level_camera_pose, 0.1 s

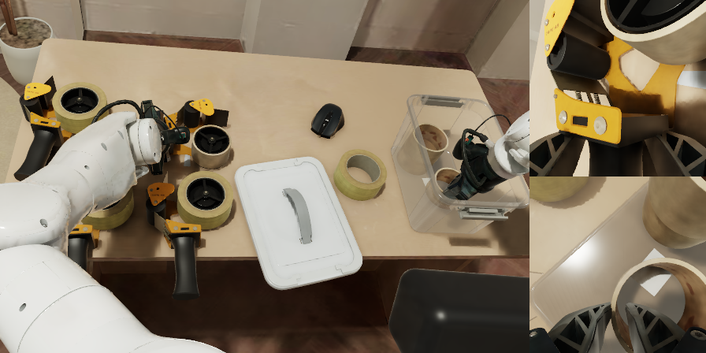R 547 800 573, -20 97 15, 62 0 78, 20. L -86 824 668, 14 72 67, 23 64 -73, 45. Camera 853, 14 81 57, 99 -17 0
R637700393480597515562500578020 L478706417514572567523564427045

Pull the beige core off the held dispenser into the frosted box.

R637693394481597515562500578020 L477700416515573567522564426000
